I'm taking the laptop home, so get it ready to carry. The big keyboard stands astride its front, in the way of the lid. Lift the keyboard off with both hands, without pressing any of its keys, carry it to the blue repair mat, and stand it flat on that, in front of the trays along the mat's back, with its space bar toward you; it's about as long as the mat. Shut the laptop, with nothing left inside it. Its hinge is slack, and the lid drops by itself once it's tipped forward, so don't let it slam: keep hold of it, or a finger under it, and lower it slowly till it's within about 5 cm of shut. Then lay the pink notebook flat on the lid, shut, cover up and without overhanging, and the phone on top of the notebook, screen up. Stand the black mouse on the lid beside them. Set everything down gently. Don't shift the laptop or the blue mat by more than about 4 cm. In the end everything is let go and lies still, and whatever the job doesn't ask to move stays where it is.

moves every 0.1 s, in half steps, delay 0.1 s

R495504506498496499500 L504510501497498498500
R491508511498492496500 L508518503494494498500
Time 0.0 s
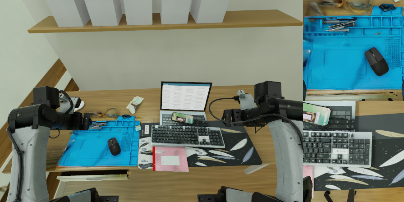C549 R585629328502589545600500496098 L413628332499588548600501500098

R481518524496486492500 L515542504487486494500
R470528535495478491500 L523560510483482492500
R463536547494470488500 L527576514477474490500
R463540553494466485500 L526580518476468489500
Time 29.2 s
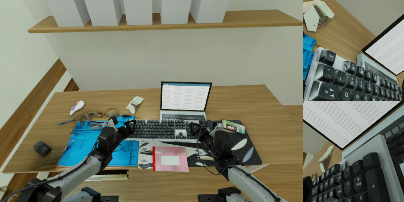C549 R552667341472536589567574491098 L459665351539533586567426498098

R402400514531490522500 L507464462513542490500
R400394517533490523500 L507464462513542490500
R398386519535490527500 L506466464513544490500
R420382521535490527500 L526470464512544492500
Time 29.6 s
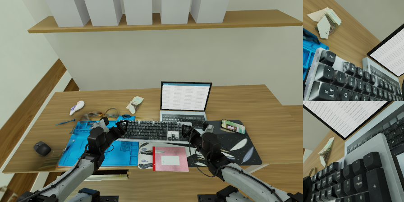C549 R541669340471538588568573491098 L448664350539531587567425497098

R420380521536490529500 L527472465512544492500
R413380520535492530500 L523474465511542493500
R417380521535490530500 L526474467509540492500
R411380519534490532500 L522480469509540492500
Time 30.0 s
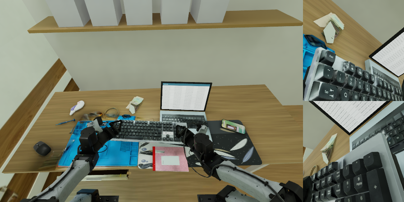C549 R534669340471538588568573491098 L441663350540531586567426496098

R407378518532490533500 L518482471506540492500
R414378519532488533500 L525482471506540492500
R408380519531488535500 L521486471505540491500
R402382517531490535500 L517484472505542491500
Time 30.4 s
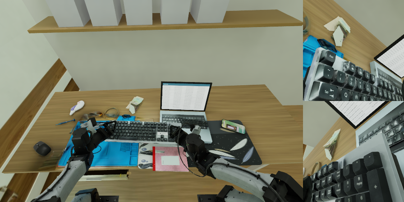C549 R528669340471538588568573491098 L435664349540532586567426496098

R408384516531490535500 L524482476507540491500
R401384516530490536500 L517480475507540491500
R394384515529492538500 L511478473509542489500
R399384515529490538500 L517476475509542489500
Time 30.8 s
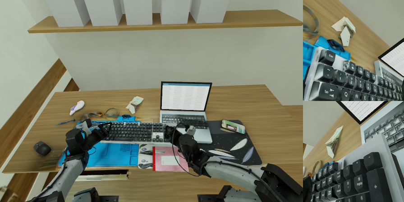C549 R520669340471538588569572491098 L427666348540533585567425498098

R392390511526490538500 L510478475509540489500
R387398510523492539500 L505480471508542486500
R396398509523490539500 L515482471508540486500
R413398510523490539500 L531480474508540486500
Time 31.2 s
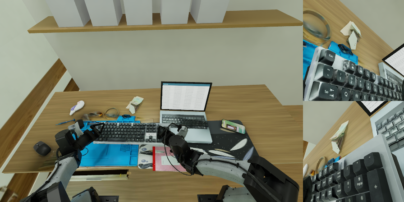C549 R509670340470538588569572492098 L416666348539533586567426498098

R411402509521492537500 L528482474508540483500
R384406508520492536500 L503484474506536482500
R388406506520490536500 L509484476506534482500
R404406506518490535500 L524482476508534483500
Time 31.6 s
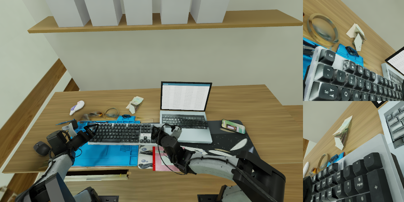C549 R501670340470537588569572493098 L408667347539534586567426499098

R403410503517492536500 L523484475509536479500
R378412503515490535500 L497486475507532475500
R376416499515488535500 L495486478507530475500
R374418498514490534500 L495484478509528476500
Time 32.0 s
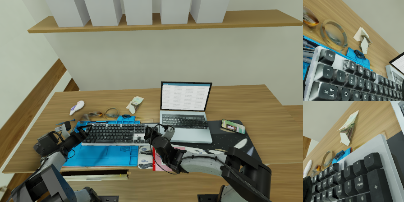C549 R492670340469537588568573494098 L399668347539534586567426499098

R376420496512490533500 L496482476510528472500
R383420497512492533500 L502484478510528472500
R380422494511490534500 L496482479509526469500
R378424493510492533500 L495480481509524469500
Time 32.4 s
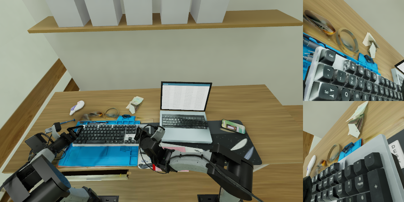C549 R481670340468536588568573495098 L388669346538534586568426499098

R383424494510492533500 L501478483510522467500
R381424493511490534500 L494482485512518469500
R382426491511490534500 L492484488512516469500
R394426492511490534500 L505484491513518467500
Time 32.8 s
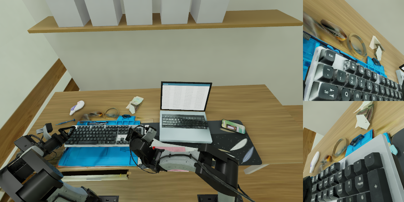C549 R469671340467536587568573496098 L376669346537535586568427500098

R397424492513490538500 L505490494515516471500
R404422493515490542500 L507498498517514475500
R417446493513490541500 L521518499514514473500
R431466491511490537500 L537534496511514470500
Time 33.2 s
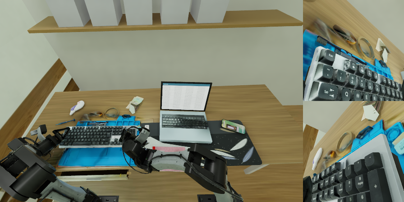C549 R462674340465535587567574497098 L368673346536534587569428500098

R442468493511490537500 L549534496509514469500
R448466492511490537500 L555532495509514469500
R448460492511490537500 L556526493509514469500
R448456492511490537500 L556524493509514466500
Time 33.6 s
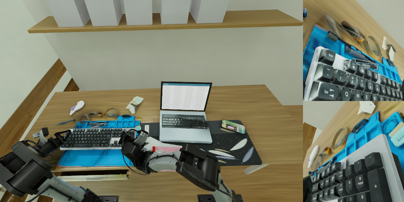C549 R461681340466535587567574497098 L368681346537535586569428500098

R446450491511490537500 L556518493509514466500
R446446491511490537500 L557512492509512466500
R449448490510490533500 L559508490506512467500
R452452487508488529500 L560506489503512464500
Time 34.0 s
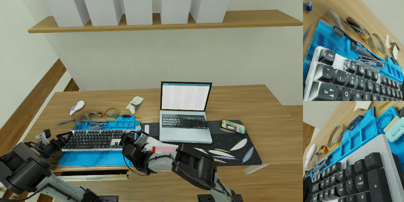C549 R461685341466535587567574497098 L368684346536535587570428499098

R463466489504490521500 L556506488497510465500
R473482489502492514500 L548510487495508468500
R487490494501496508500 L536508487495506473500
R497496498502498504500 L526510490497504478500
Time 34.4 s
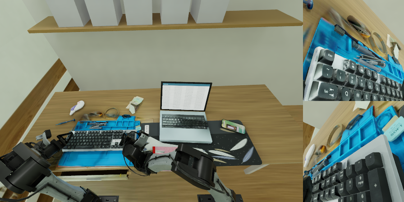C549 R461685340466535587567574497098 L368685346537535586569428500098

R497496498 L524510489497504478500
R508500499502500501500 L516510490499504482500
R516504500500502497500 L507508491500504484500
R522506502499504494500 L502508491500502487500
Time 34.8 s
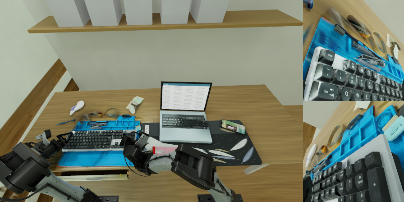C549 R461686340464535586567574497098 L368685346537535586568427500098

R523500506501506496500 L502508494500502490500
R524496509502506497500 L499504494502502491500
R525490510502506497500 L495504493503502492500
R527486508502506497500 L492504494503502492500
